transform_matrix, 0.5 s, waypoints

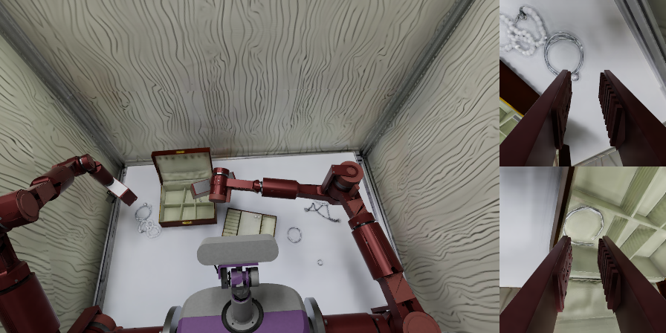R 516 129 104, 20 26 -94, -34 92 18, 19. L 501 459 121, 0 0 -100, 61 79 0, 20. Camera 52 -20 1142, 48 -2 -87, -6 -100 -1
right matrix: -0.917 -0.345 0.201 0.516 -0.289 0.921 0.261 0.129 -0.275 0.181 -0.944 0.104; gripper: 0.019
left matrix: -0.789 0.614 0.003 0.501 0.614 0.789 -0.002 0.459 -0.004 0.000 -1.000 0.121; gripper: 0.020

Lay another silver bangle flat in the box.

right matrix: -0.755 -0.637 0.153 0.439 -0.625 0.771 0.123 -0.042 -0.196 -0.002 -0.981 0.076; gripper: 0.020
left matrix: -0.789 0.614 0.002 0.501 0.614 0.789 -0.002 0.458 -0.003 0.000 -1.000 0.122; gripper: 0.019
